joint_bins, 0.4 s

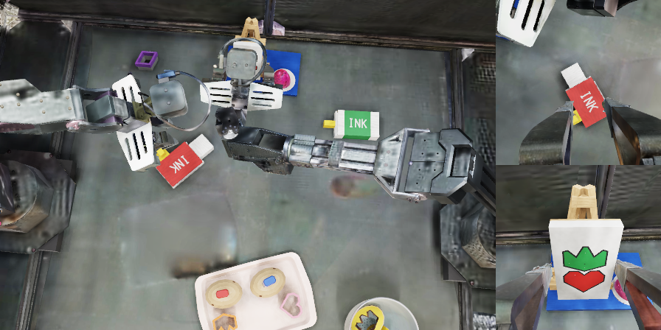R joints -11 42 -20 -69 72 107, 289 39 129, 90 -3 -43, -3 -100 1, 56. L joints 20 -24 39 2 44 -2, 114 162 192, 17 -47 -86, -94 -34 0, 26. Camera -149 16 1015, 25 1 -97, 7 -100 1

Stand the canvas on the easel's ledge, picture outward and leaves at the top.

125 131 126 127 125 128 60 128 128 128 128 128 128 103
